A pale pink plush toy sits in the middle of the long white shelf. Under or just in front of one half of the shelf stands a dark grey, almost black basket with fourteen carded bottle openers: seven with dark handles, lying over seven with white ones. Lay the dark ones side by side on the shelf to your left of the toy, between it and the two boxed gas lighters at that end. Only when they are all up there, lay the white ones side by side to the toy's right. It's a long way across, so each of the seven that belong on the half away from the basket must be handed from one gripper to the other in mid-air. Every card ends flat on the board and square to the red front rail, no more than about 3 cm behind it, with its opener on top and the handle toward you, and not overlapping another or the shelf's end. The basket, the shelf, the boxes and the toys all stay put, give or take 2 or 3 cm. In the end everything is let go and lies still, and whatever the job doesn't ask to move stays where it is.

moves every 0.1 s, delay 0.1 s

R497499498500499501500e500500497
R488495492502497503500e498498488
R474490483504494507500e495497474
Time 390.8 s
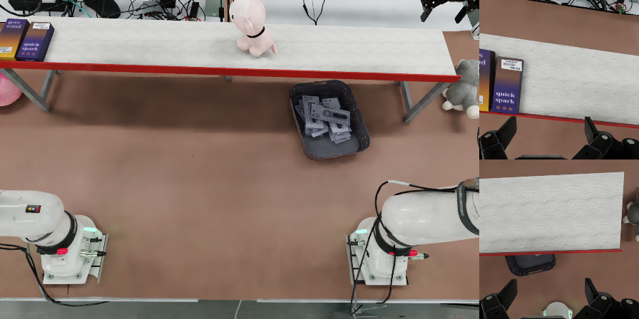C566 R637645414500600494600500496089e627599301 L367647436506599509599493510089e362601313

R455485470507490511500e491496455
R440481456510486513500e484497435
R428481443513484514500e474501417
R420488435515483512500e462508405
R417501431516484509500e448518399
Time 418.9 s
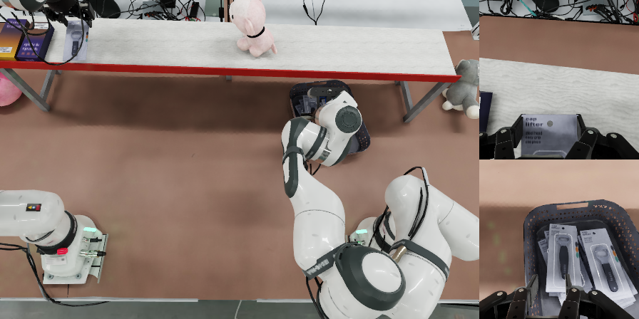C566 R577738399503584554600497499040e560657250 L371686453495597525600503508069e363603318

R507516512497499503500 L486499518501506497490
R501516513498498503500 L489500515501505497490
R496516512499497503500 L492500514502505496490
R494516511499497503500 L493501513502505496490
R494515511499497502500 L492501512502505496490
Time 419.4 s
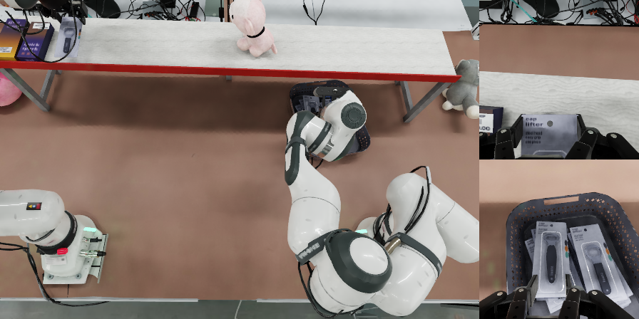C566 R581743401503585552600498497040e556658256 L365687457496596527600503503069e362604320

R494513511499497502500 L492502510502504496490
R494512511500497502500 L493501510502504496490
R495512511500497502500 L493501509502504497490
R496512511500497502500 L494502508502504497490
R496509511500497502500 L496501507501504497490
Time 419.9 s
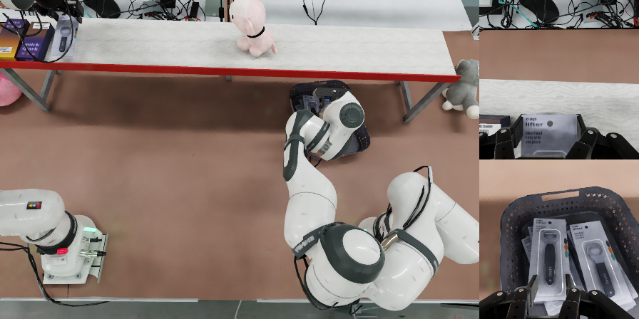C566 R582747402503586551600498496040e555659259 L361687459497596529600503500069e361604321

R495506510500497502500 L499501505501503497490
R494504509501497502500 L500500504500503496490
R493503508501496502500 L501499504501502496490
R493503507501496502500 L501499504500502497490
R493503507500496501500 L501499504500502497490
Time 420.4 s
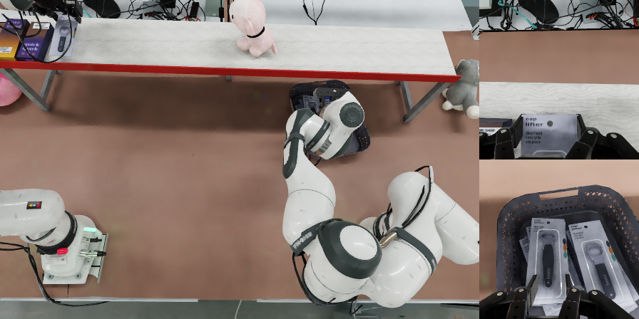C566 R582747403503586551600499497040e554659261 L361688460498595530600502499069e361604322

R495503506 L501499503500502497490
R497502506 L500499503
R499501504 L500499503
L500500502
hold
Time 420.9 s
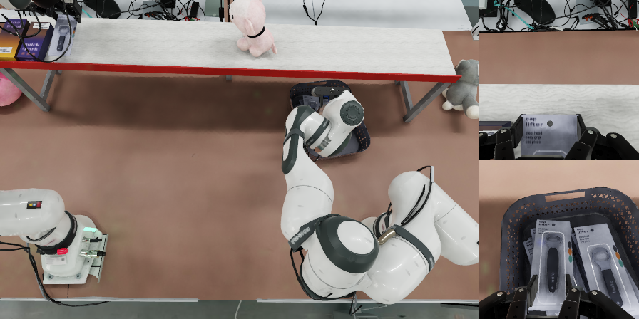C566 R581748405501586551600500499040e553659263 L361688460501595530600500498069e361604322

R499500498
R499500498
R499500498
R500499498
R500499498
R500499498
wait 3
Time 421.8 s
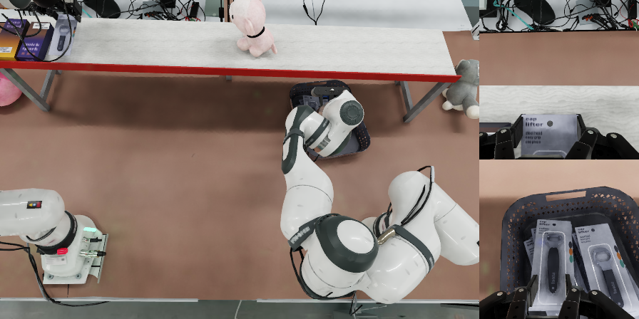C566 R580748405500586551600499500040e553659263 L361688461501595530600500498069e361604323

R502499499
R502499499
R503499500
R503503503502502505500 L501506499500499501490
R502507506502502510500 L501513499
R503512507502501510500 L501517499
R504516507501500508500 L500520499
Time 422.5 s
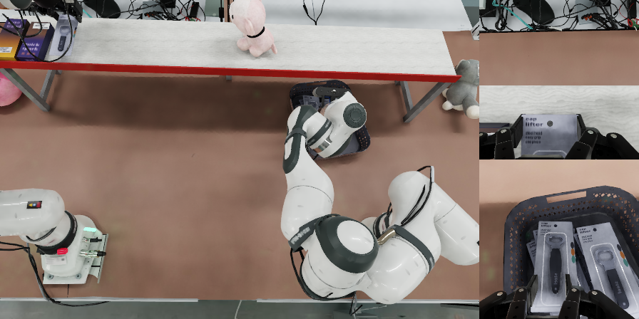C566 R580749405495585553600507498040e553659263 L362689461501596529600500497069e361605323

R504513507500500505500 L499516500
R503510506 L498512500
R501507505 L498507499
R500505505 L498504499501497501490
R499505505 L498504499501497501490
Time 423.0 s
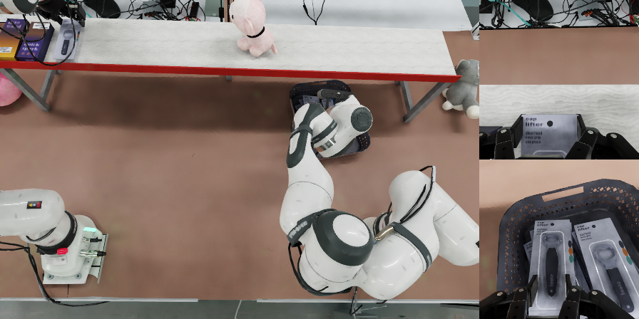C566 R581751406492584554599512497040e552660265 L362693461501596529600499497069e361605324

R499506505 L498504499501497501490
R499506505 L498504498
R500506505 L497504498
R500506505 L497502498
R500506505 L497500498
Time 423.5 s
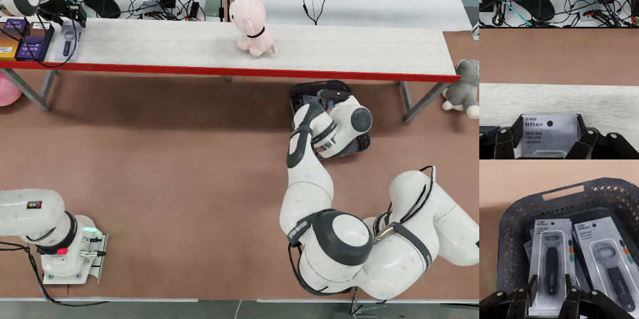C566 R581752405491584554599512497040e552660265 L362694461501596529600499500069e361605324

R500505505 L498499499
R500505506 L499498499
R500504506500499499460 L499498499500501500514
R500504506500499499460 L499498499500501500511
R500504506500499500461 L499498499500501500511
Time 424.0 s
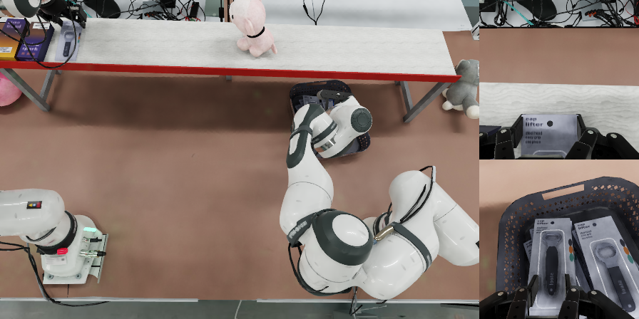C566 R581753406491584553599512497021e552660266 L361694461500596529600500500076e361605324

R499503506500499500477 L499498499500501500508
R499502504500499500483 L500491499
R499502502500500500483 L500484498
R498496498502499499483 L510480492500498500500
R497490494504499499490 L519478486500496500500
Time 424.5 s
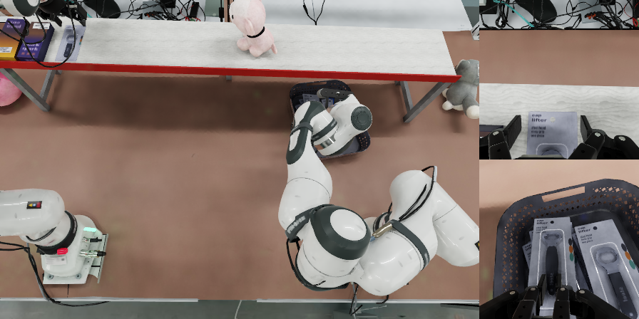C566 R581753407491584554599512498018e551660267 L361691461500595531600500500079e361604322

R492480490505497499490 L530483478499494500500
R488470486507495498490 L537490472498493500500
R480462482507493498490 L538497469498492500500
R475459478506492498490 L536501469498492500500
R479465479504494498490 L526502474498494500500
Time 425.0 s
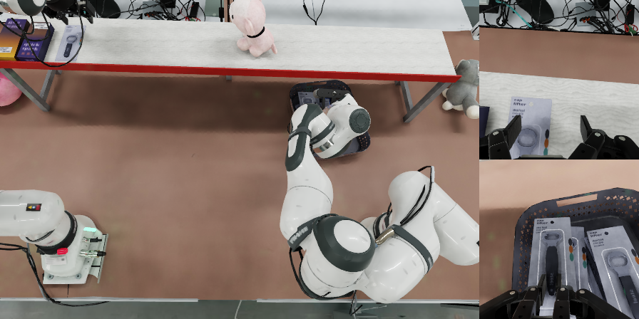C566 R574746406487581558599512506018e554660261 L374686455498595532600500508079e363602316

R481470479502494497490 L525502474499493500500
R483474480500495497490 L527502473499493500500
R482475481500496498490 L532501471499492501510
R480474480499496499490 L537501470499491501510
R477475479499496499490 L538500469499491501510
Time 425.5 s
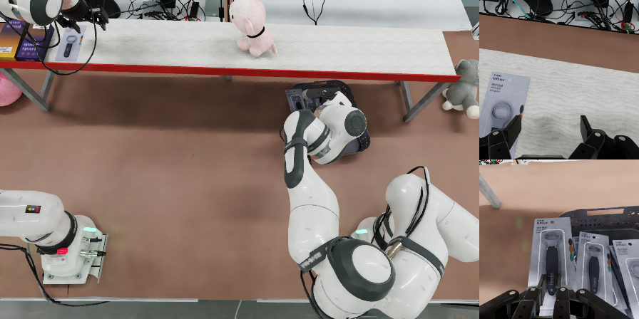C566 R563738401482579558598509518018e559658251 L386687447495595532599500516088e365601310

R475475478498496499490 L537500469499491500500
R474476478498496499490 L535500469499491500500
R473477479498496500490 L533500469499491501500
R472477480498496500490 L533500469499491501500
R472477480498496500490 L534500469499491501500
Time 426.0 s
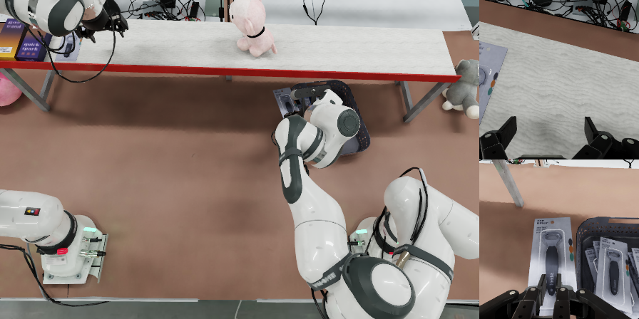C566 R551730396479579558596507527018e565657244 L401687437492595531596499526089e367600305

R472477480497496500490 L534500470499491501500
R472477480497495501490 L534499470499491501500
R472477480497495501490 L533499471499491501500
R473477480497495501490 L533499471499491501500
R473478480497495500490 L533499471499491502500
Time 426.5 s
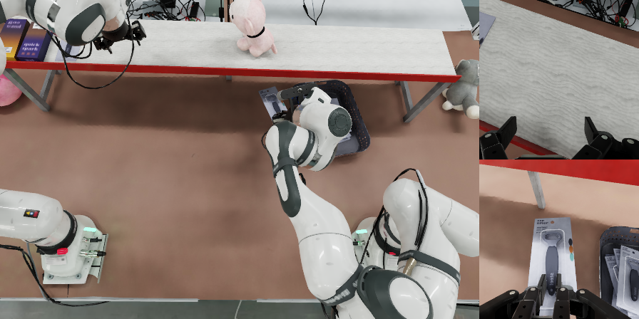C566 R538722390474579556593505537018e569655239 L417687426489595530593499537089e369600302

R472478480496495500490 L533499472500491502500
R472478481496496500490 L534499473500490502500
R472477481497496500490 L535498474500490501500
R473476482497496501490 L535497474499491501500
R473476482497495500490 L536496476499491501500
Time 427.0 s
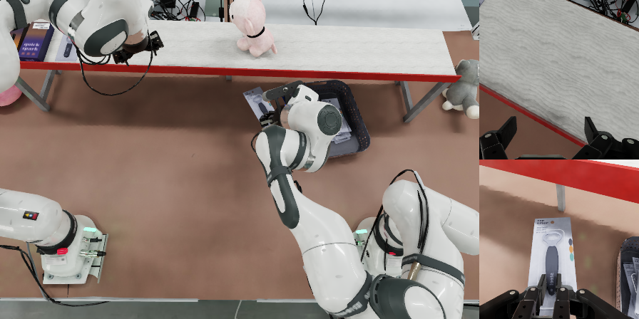C566 R525715385470579553589504545018e572654236 L430687415485594530588499547089e371600300

R474475482497495500490 L537495477499491501500
R474475482497496500490 L538496479499491501500
R472473482497495500490 L539498480499491501500
R469471481498495500490 L539500482498491501500
R477475485498497501490e509484500 L532502489498493501500
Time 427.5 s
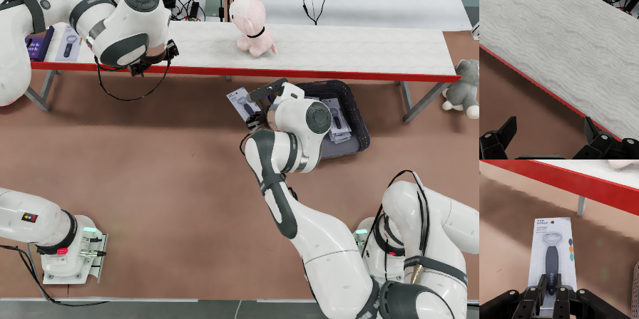C566 R514708380466579551585502553018e574653235 L441686406482594530584499555089e373600299

R476473486498497501490 L530503492497494500500
R476471487498497500490 L529503493497494500500
R475469487499496500490 L529503492497494500500
R471465487500496500490 L532502490497494501500
R471465488500496500490 L533502488498494501500
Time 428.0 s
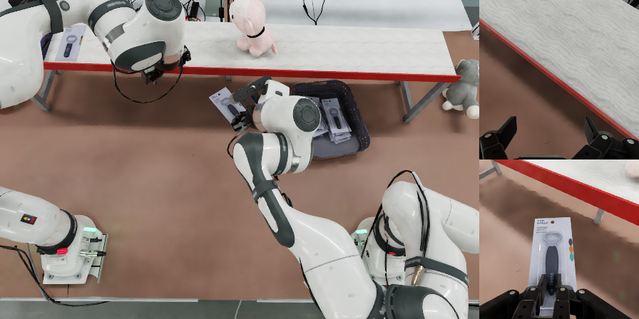C566 R502700375462579549579501561018e575652235 L450686401480594529580499560089e375601302

R473466490500497500490 L532501489498494501500
R483472494 L525502493497495500500
R487475497499500501490 L522502495497496500500
R490477500499500500490 L519502497497496500500
R492478501 L517501497497496500500
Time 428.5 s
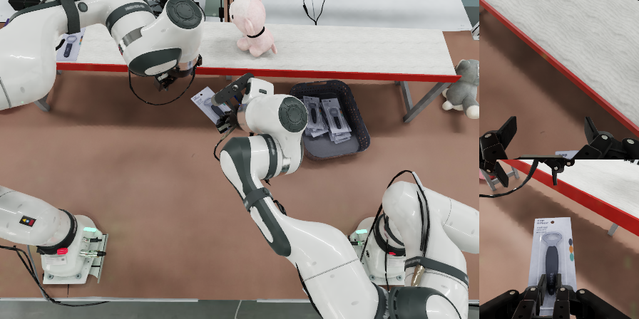C566 R492693370459578548575499566018e575651235 L458686396479594528577498564089e378601306

R493478502498501500490 L517501497497496501500
R494479503 L516501498497497501500
R496480504498502501490 L515501498497497501500
R498481504498502501490 L514502499497498500500
R499481504498502501490 L513502499498498500500
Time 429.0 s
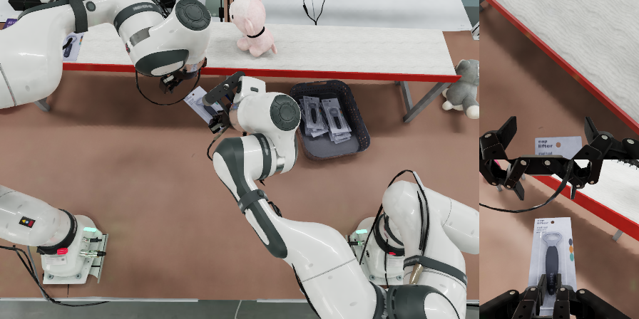C566 R487691369458578547573498568018e574651236 L461686394478594527575499566089e379602308

R499481503498502501490 L512502499498498500500
R500481503498502501490 L512501499498498501500
R502483504498503502490 L510501500497498501500
R505484505497503502490 L509501501497498501500
R506486506497503501490 L508502502497498500500
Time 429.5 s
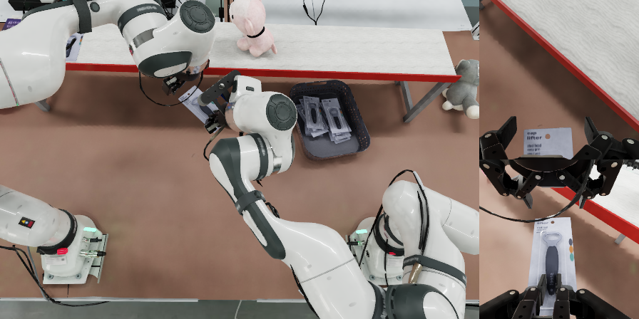C566 R485689368458577547572497570018e574651236 L462686393477593527574498567089e380602309

R507486506497503501490 L507502502
R507486506497503501490 L507502502
R505487504497503502490 L507501502
R503492502498502502490 L506501502
R501497500 L503501502
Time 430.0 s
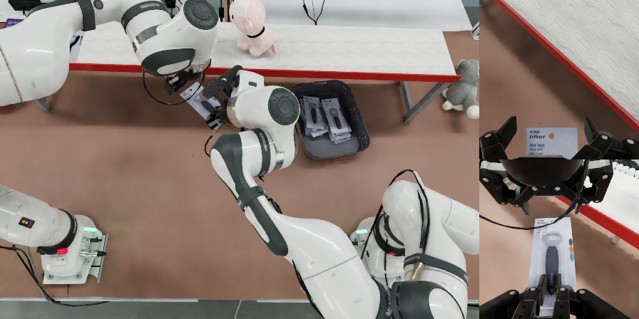C566 R486685370458578546574500568018e574648237 L464687394477594525573500568089e381603311

hold
R499501499
L498498499
L497498499
L497498499
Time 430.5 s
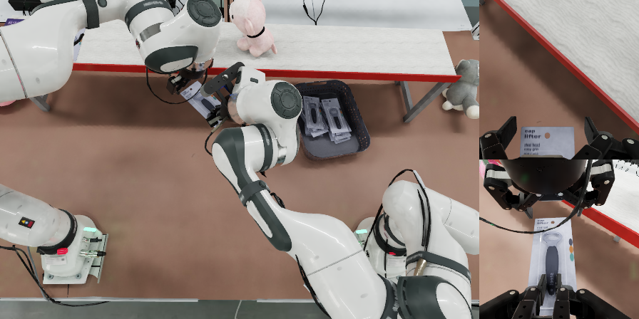C566 R486685370457578545574501568018e575645238 L465687394477594524573500568089e381604313

L497498499
R502501501 L497498499
R503501501 L497498499
R503500502 L497498499
R503501502 L497498499
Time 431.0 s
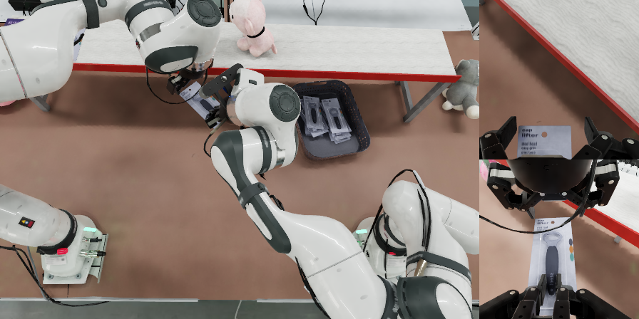C566 R485685369457578546574501568018e575646238 L465687394477594524573500568089e381604312

R503501501 L497499499
R503501501 L497499499
R503501501 L498501499
R502500501 L498502499
L498502499
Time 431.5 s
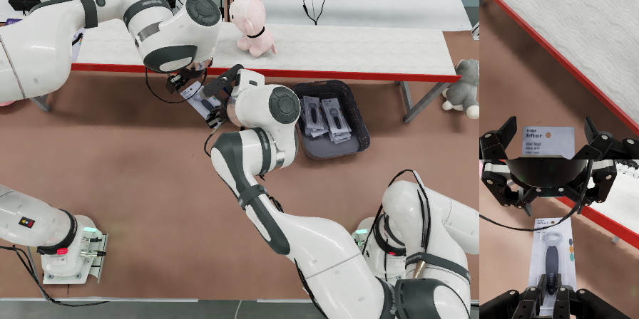C566 R486686370458578547574499567018e575647237 L464686394477594525573500568089e381603312

L499502499
hold
hold
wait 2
L503506500500501498500
L504512498499501497500
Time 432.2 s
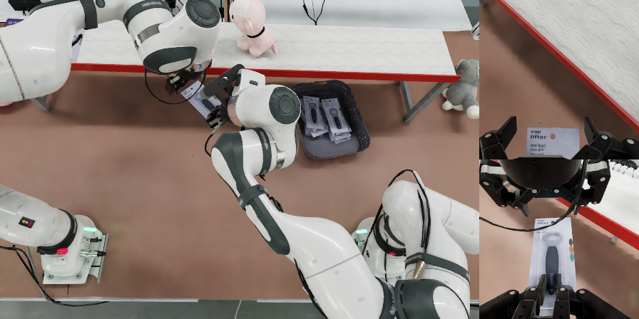C566 R486686370458578547574499567018e575647237 L464687394476594525573500568089e381603312

L508515494499500496500
R499500498 L510515490499500496500
R499500498 L510510490499499496500
R499501498 L509505490499499497500
R499501498 L508501492498499497500
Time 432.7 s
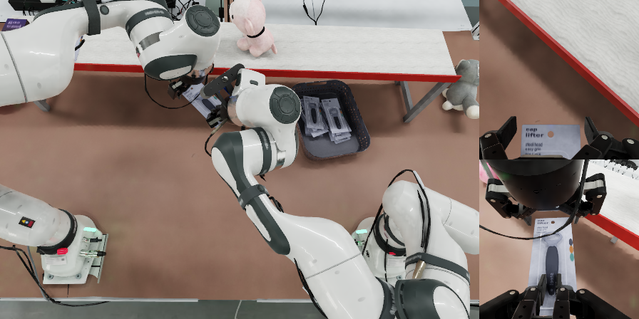C566 R487685370458578547574499567018e575647237 L466691392479594525574499567089e381603311

R499501498 L507500492498499497500
L507500493498499497500
L506500494498499497500
L506501494498499498500
L506501494498498498500
L506501494498498498500
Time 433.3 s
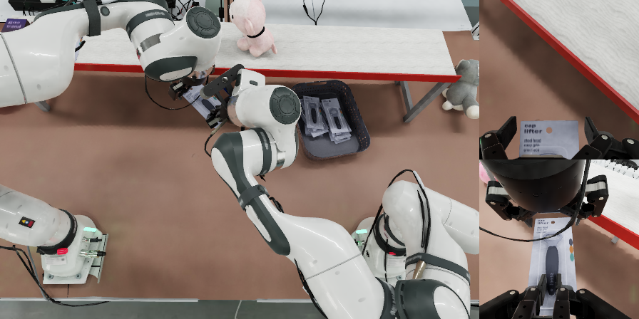C566 R486685370458577547574499567018e575647237 L466691392479594526574498567089e381603311

L505501495
L504501497
L503500499
L502500500500500499460
L502499501500500499460
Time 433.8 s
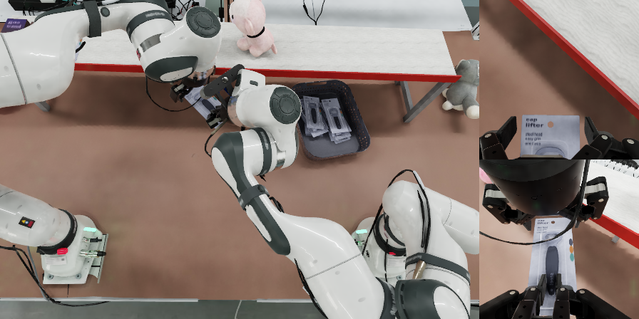C566 R486686370458578547574500567018e575647237 L468691390481595524573498568081e381603311

L501500501500500500460
L499500501500500500460
R500499500500499500523 L499499501500500500460
R500499500500499500523 L499498501500500500460
R500499500500499500523 L499498501500500500460
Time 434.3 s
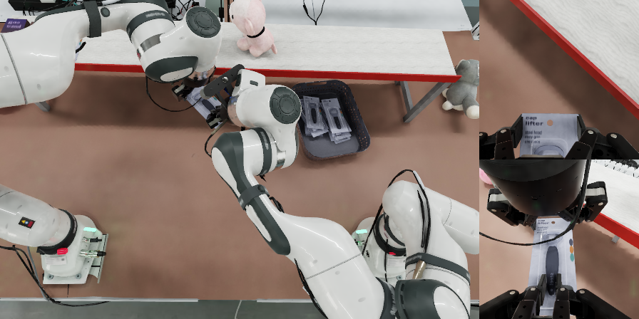C566 R486686370458578547574500567032e575647237 L468691390481595524573498568069e381603311

R500499500500499500514 L499498501
R506497497 L495497505
R512495494501500499500 L491497510
R524495487 L483496518
R534495482500502498500 L477496524500503500490
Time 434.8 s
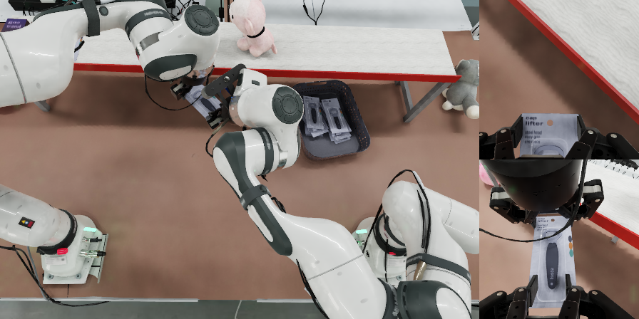C566 R489684368457577547574501567040e578647235 L465690393480595524572497569069e380603311

R543504488500504497500 L472494526500506500490
R549513497501506496500 L468493526500508500490
R542515504502507495500 L473495518500507500490
R543519512502508494500 L471494515500508501490
R543519517503509494500 L471494514500509501490
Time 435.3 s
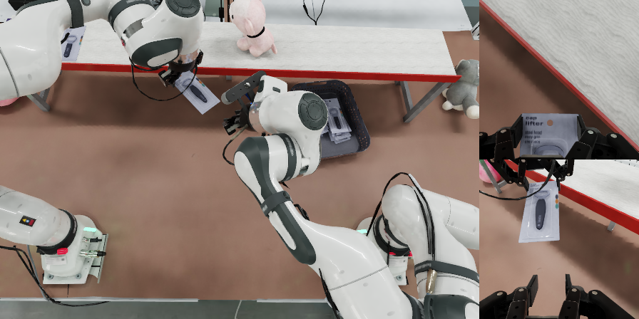C566 R501688365458579545577504564040e583646231 L457688402482595525575497566069e378602310

R536514516504508494500 L475496511500508501490
R538516516504508495500 L473496514500509501490
R539518516504508495500 L471497516500509501490
R533516514505507495500 L475498513500509501490
R536518516505508495500 L472499515500509501490
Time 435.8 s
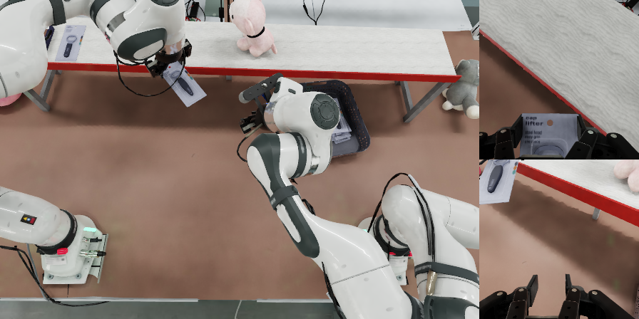C566 R513695369464581546582504557040e584647230 L449686408484595527580497560069e376601307

R537519517505508496500 L471500517500509501490
R531515516505507496500 L475501513500508501490
R534516517505508497500 L473501515500509501490
R535517518505508497500 L472502516500510501490
R530514516505507497500 L476502513500509501490
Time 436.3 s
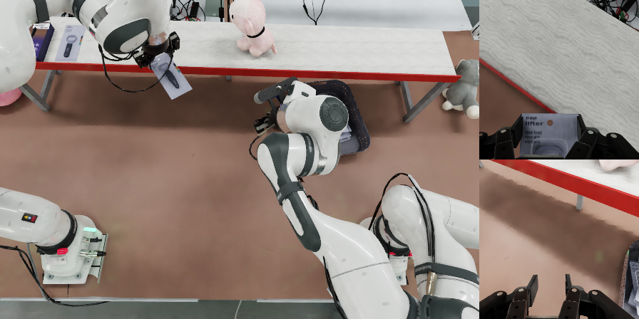C566 R526703373470583548587502550040e584648230 L439685416487595528585496552069e373601305

R534516518505507497500 L474502515500509502490
R536516519505507497500 L472502516500509502490
R531513518505506497500 L477502512499508502490
R535515520505507496500 L475503514499509501490
R537516522504507496500 L473503516499510501490
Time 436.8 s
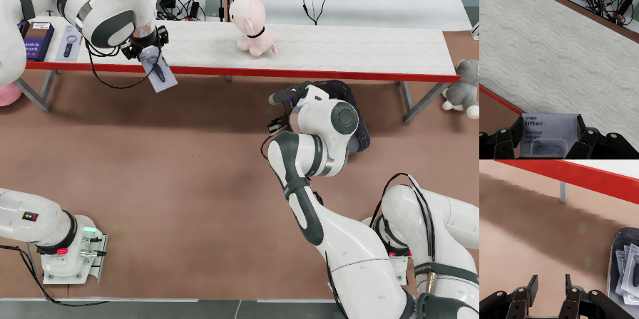C566 R537710376474583549590502544040e583649230 L431684422489595529589497546069e372600305

R531513521504506496500 L477503513500509501490
R534515522504507496500e483518505 L474503515500509502490
R536516523504507497500e481517506 L473503516500509502490
R531513520504506497500 L478503512499508502490
R536514521504507496500 L476503514499509501490
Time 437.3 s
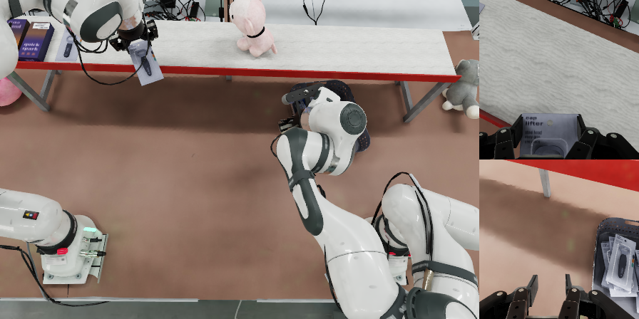C566 R549717381478584550593502537040e580650232 L422684429490595530592497539069e370600306

R538515522503507496500 L475503516499510501490
R532512520504506496500 L479504514500509501490
R536515520503506496500 L476505516500509502490
R538516521502506496500 L475506517499510502490
R533514518502505497500 L480506514499509502490
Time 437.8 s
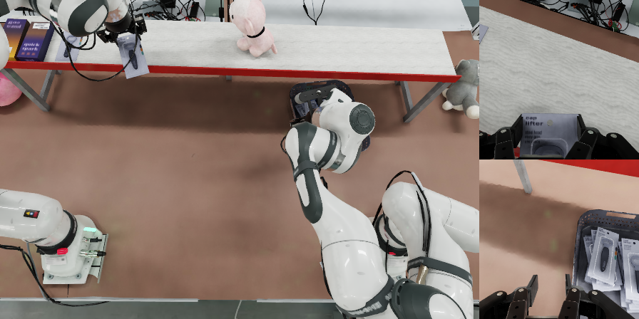C566 R560723385482585550595502531040e575651235 L413683435492595532595498531069e369600306

R536515519502506497500 L478506517499509501490
R538517519501506497500 L478507520499510501490
R532515517501505497500 L482508518499509501490
R535517517500505497500 L480509521499509501490
R537519517499505497500 L479509523498510501490
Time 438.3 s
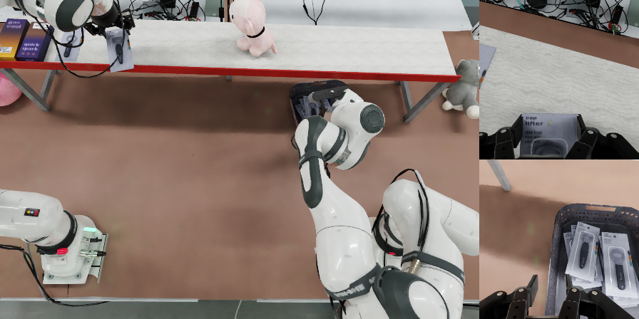C566 R571728389486585551597501525040e570651240 L405682440494594533597498524069e368600307

R531517515499505498500 L484509521498509501490
R535519515498505498500 L481509524498509501490
R537521515497505499500 L480508528499510501490
R531518512497504499500 L485507526499509501490
R534520512496504500500 L482508528499509501490
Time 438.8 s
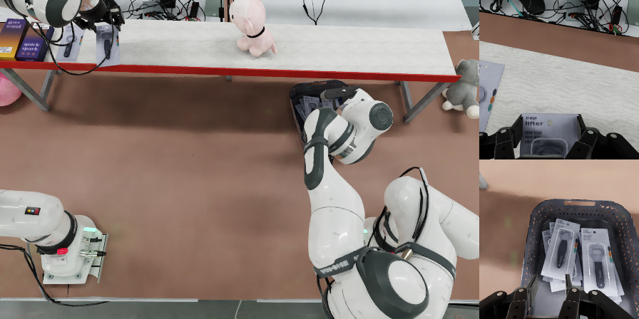C566 R585734394491586550598500518040e563651250 L395683446496594533599499516069e367601310

R536522512496503501500 L480508529498510501490
R529519510497502500500 L484508526498509501490
R532520509496502501500 L483509527499509501490
R530519507497502501500e487489540 L484509526500509501490
R527518507497501502500 L486510524500509500490
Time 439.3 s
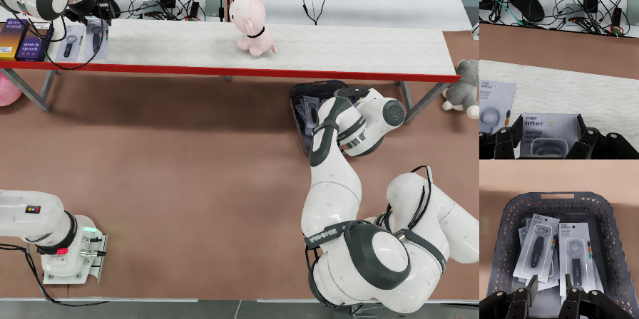C566 R597739397491587548599502515040e558649261 L388683453498594534600500508069e365602314

R521515505497500502500 L489509520499507500490
R515517505497500502500 L490510518500507501490
R510517506 L492511517500507501490
R506517507 L493511516501507501490
R503516507498499500500 L494512515500506500490
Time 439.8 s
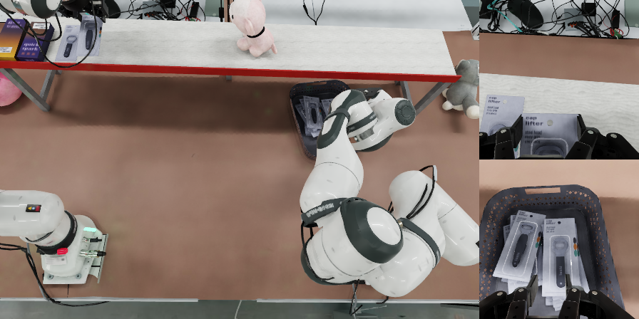C566 R603744397489588546599505514040e555647270 L383684456499593536600500504069e365602316

R502515509 L494512514500505500490
R502513509498499501500 L495512512500505500490
R503513510e496496527 L495512512500505501490
R503513510 L495512511500506501490
R502511509 L497512510500505501490
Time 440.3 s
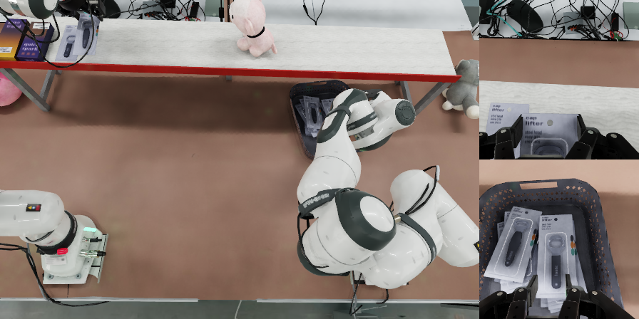C566 R605747399489588546599505515040e554647274 L380684459500593538600500501069e364603317

R500509507 L499512508500505500490
R498507506 L500511507499504500490
R498505505 L501511505499504500490
R498505505 L501511505499503501490
R499504504 L501511505499503501490
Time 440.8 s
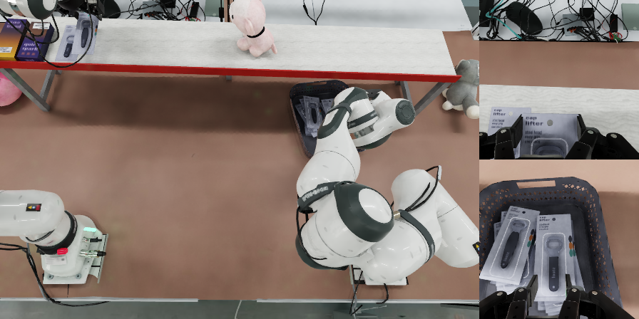C566 R605748399488588545599506515040e553647277 L380685459501592538600499500069e364603318

R500503504 L501510504499503501490
R501502502 L501507504
R500500501 L501503503
L502499502
L501496502
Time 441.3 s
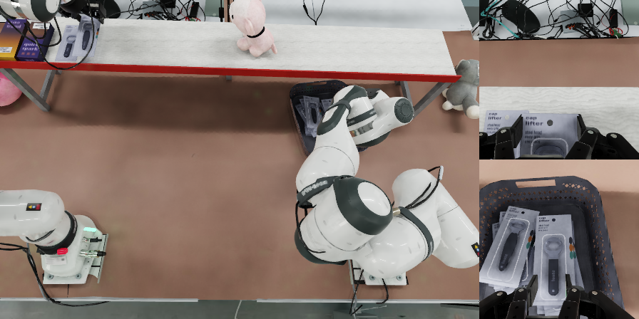C566 R605749400488589544599506515040e553646279 L380688460501593537600500497069e364603319

L501496501
L500497500
hold
hold
L499501498
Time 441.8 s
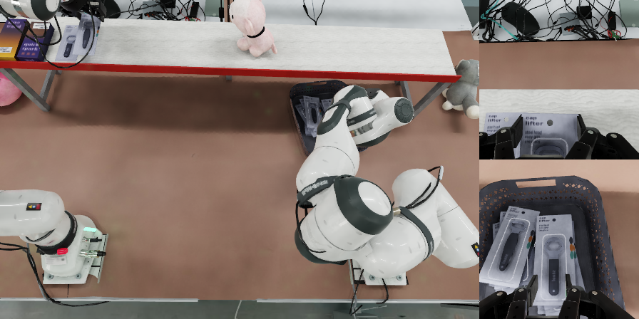C566 R604749400488589544599506515040e553646279 L381687461501592538600500497069e364603319

L499501498
L499501498
L499501499
hold
hold
R502500499
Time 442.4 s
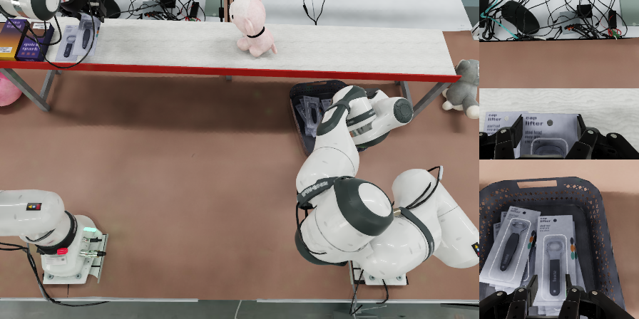C566 R604749400488589545599505515040e553647279 L380688460501593537600500497069e364603320

R502500499
R501507503500500498500 L500507500501499500490
R501514507500500497500 L500514499502499500490
R501521508501500496500 L500519499
R500526510501500496500 L501521499503499500490
R502521511501500496500 L500517499503498500490
R504514511500500497500 L500511499503498500490
R506506511 L499506499503498500490
